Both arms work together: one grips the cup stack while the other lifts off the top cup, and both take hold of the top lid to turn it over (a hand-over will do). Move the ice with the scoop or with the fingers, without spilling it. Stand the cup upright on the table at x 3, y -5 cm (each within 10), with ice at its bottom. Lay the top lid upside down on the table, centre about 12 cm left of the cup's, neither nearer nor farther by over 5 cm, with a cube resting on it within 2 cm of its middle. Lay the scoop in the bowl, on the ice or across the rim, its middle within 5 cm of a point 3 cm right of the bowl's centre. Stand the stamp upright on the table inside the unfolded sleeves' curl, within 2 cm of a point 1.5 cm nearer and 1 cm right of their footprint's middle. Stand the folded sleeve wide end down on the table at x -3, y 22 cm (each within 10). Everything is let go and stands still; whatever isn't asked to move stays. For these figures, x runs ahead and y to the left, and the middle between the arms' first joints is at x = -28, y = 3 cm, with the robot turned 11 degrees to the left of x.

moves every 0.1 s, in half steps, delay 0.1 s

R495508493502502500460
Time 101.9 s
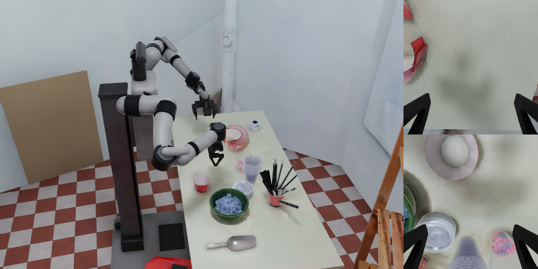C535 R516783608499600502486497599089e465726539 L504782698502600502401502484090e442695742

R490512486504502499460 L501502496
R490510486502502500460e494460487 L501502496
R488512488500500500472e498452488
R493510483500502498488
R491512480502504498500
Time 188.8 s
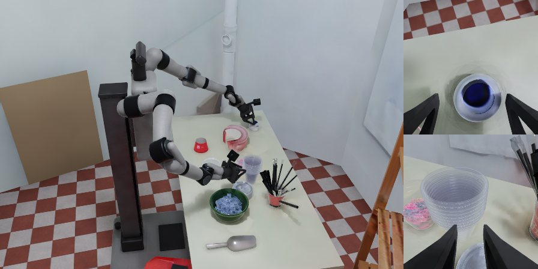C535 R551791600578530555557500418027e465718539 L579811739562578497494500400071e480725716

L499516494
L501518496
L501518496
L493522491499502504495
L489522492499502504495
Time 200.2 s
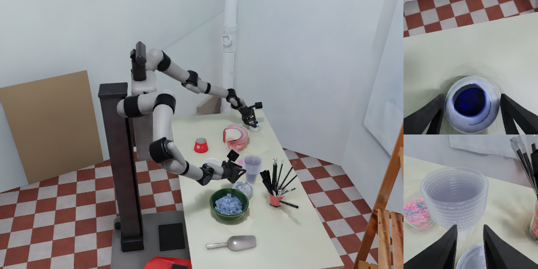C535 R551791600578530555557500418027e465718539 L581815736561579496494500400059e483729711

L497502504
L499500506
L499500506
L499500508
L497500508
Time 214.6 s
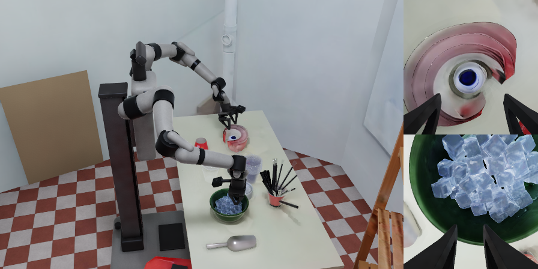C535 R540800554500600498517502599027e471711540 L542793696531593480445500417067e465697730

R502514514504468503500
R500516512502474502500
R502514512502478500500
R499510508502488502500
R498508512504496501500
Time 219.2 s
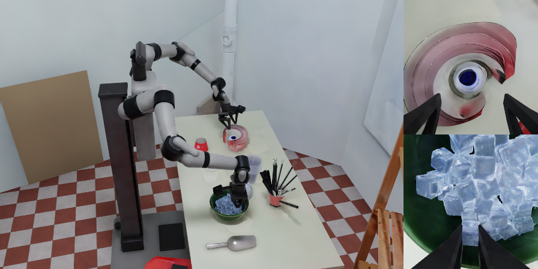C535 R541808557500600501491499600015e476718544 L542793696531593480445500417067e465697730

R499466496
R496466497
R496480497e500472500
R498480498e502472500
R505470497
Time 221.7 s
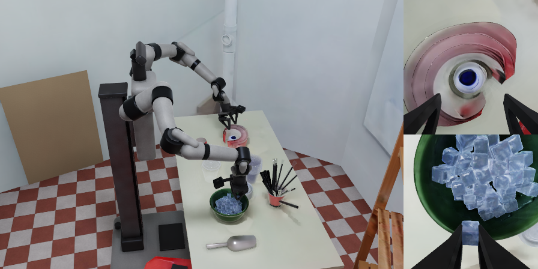C535 R541798557500600500490500599015e475709543 L542793696531593480445500417067e465697730

R521500590503498480500e498492500
R515496612505500481500e498492502
R502494620505504483500e498490502
R482490629506510487500e498488502
R460484627507516493500e496488501
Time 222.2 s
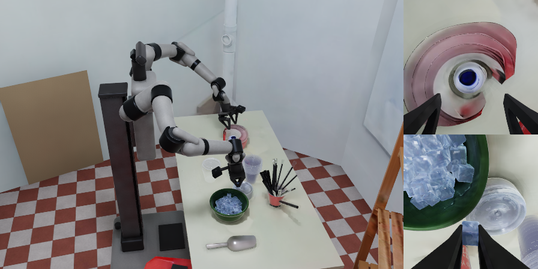C535 R542799584514599503491498600015e475708543 L542793696531593480445500417067e465697730

R442480615506520499500e494486501
R426480598503522507500e494486501
R413480580498522514500e496488501
R411478563495522517500e496490501
R418478546495518517500e496490499
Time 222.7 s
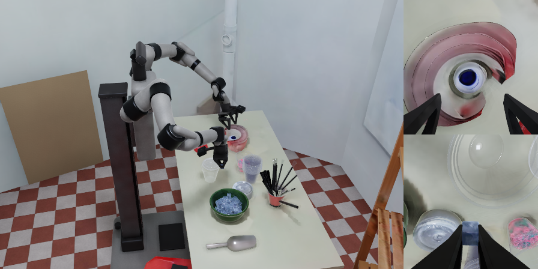C535 R523795611509600503509496599015e474705543 L542793696531593480445500417067e465697730

R435484528496514516500e496492499
R464490513497508510500e496494499
R490496502e498496500
hold
hold
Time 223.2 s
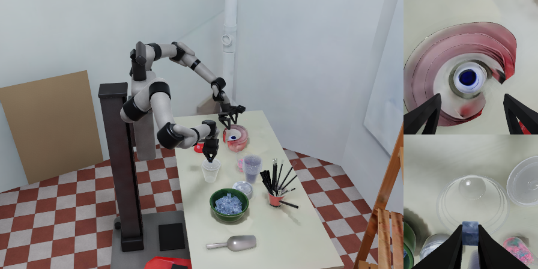C535 R511792616499600500517500599015e473704543 L542793696531593480445500417067e465697730

hold
hold
R502510500
R500524502500500498500
R499530504
R499536504
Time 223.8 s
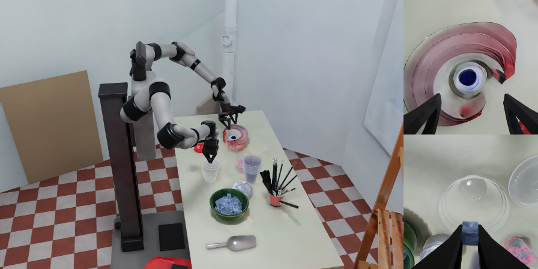C535 R511794616500600499518501598015e473705544 L542793696531593480445500417067e465697730

R501526506
R501526504501500494500e507506507
R506530503500500490500e507506507
R510530502500500490500
R514526504502500490500
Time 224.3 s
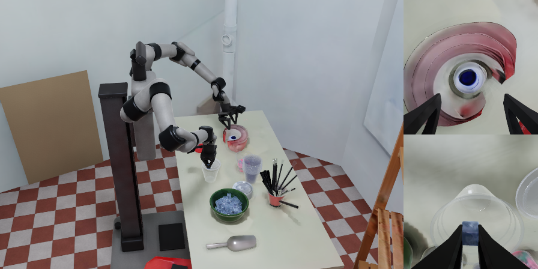C535 R510801616503600498518502598015e474708545 L542793696531593480445500417067e465697730

R508530503501500492500
R502528502499500494500
R504526503501500494500
R506528503501500492500
R504534501499500494500
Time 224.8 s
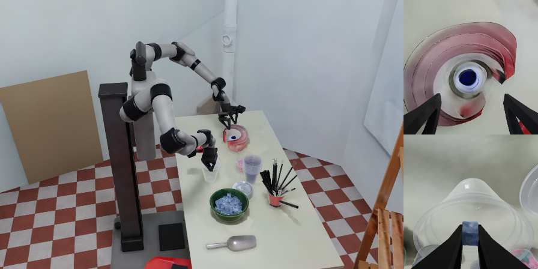C535 R513807616510599497518501598015e475712546 L542793696531593480445500417066e465697730

R501528504501500496500
R503520505
R504518503
R502514500500500498514
R502508502500500498513
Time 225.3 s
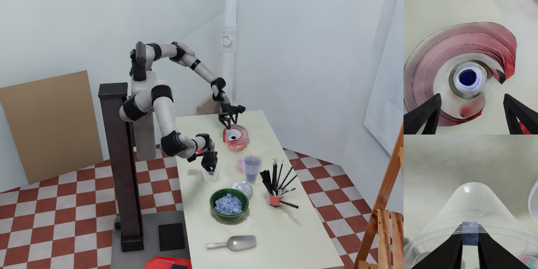C535 R513812616513599496518501598016e475715546 L542793696531593480445500417066e465697730

R501504504502500500509
R501502504
hold
R504502501
R502490502
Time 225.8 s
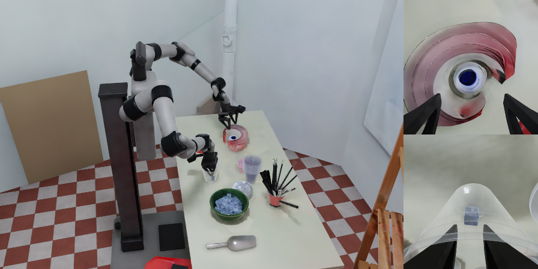C535 R513813616513599496518501598027e475716546 L542793696531593480445500417066e465697730

R498478502501500504500
R500480502
R502478500
R502472498500500502500
R500466500501498504500
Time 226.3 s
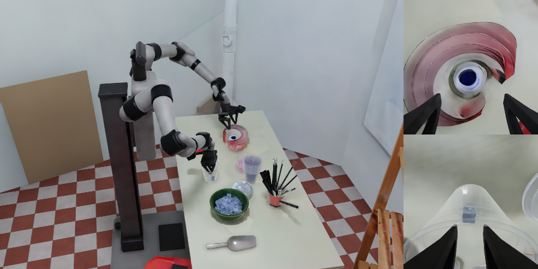C535 R512809617510599498518500598027e475713546 L542793696531593480445500417066e465697730

R505466497501500504500
R505466497499500504500
R504474499e504474503
R502474500500500502500e504472503
R498472500501500504500
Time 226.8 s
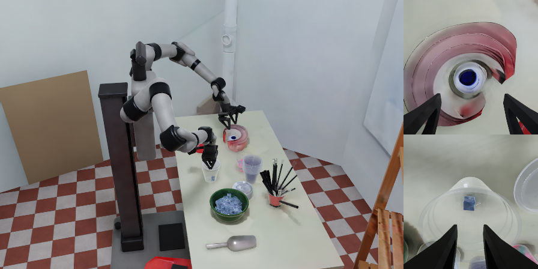C535 R512802617506600498518500598027e475708545 L542793696531593480445500417066e465697730

R500470498501500504500
R500470498501500504500
R500468502501498504500
R504474499
R504474499500500502500
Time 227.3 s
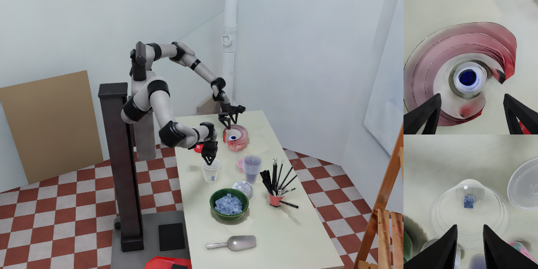C535 R511796617501600500518500598027e475703545 L542793696531593480445500417066e465697730

R500470498
R502476500500500502500
R504488501e501484504
R504496499e503488505
R504498499
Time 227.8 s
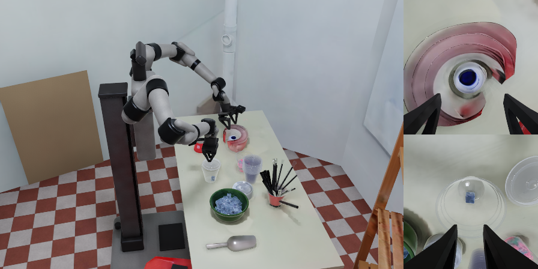C535 R511791617500600499519501598027e474700545 L542793696531593480445500417066e465697730

hold
hold
hold
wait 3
R508506489500502500500e498500500
R534518461498514502500e498502498
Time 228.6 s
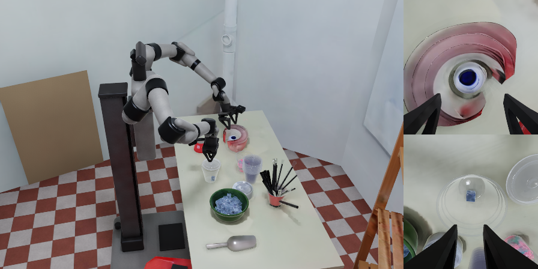C535 R511791616500600499519501598027e474699545 L542793696531593480445500417066e465697730

R569530422495532503500e497502495
R595536385496546501500e495502493
R603534358496554499500e493502491
R598528339498558500500e493502491
R588518337500558498500e493502491
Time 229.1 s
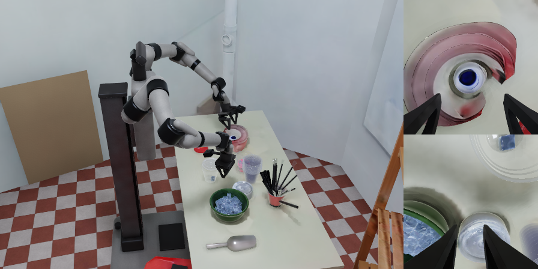C535 R530799592497600498551503586027e474700544 L542793696531593480445500417066e465697730

R572508349501552496500e495502493
R551502380501542496500e495502495
R528498425501526496500e497500495
R510496473500510498500e496498497
R505496497
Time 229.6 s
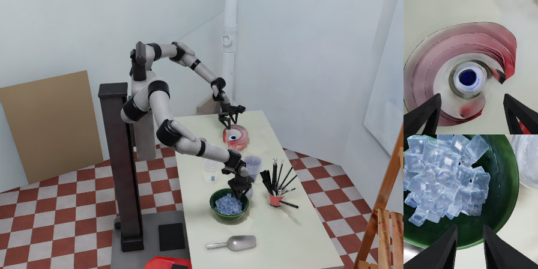C535 R543801562499600499578502562027e473700543 L542793696531593480445500417066e465697730

R504496501
R506496501
R504496501
R504496503
R504496501
R504496501
R504496501
R504496501
R504496503
R504496503
R504496501
R504496501
R504502503
R505508505
R505512505
R506510503
R508508501
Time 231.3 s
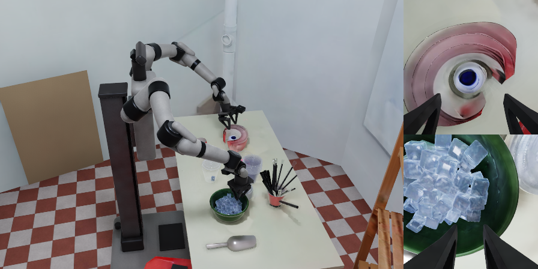C535 R543803563498600500578502562027e473702543 L542793696531593480445500417066e465697730

R508506499
R508506499
R509504497
R509504497
R509506497
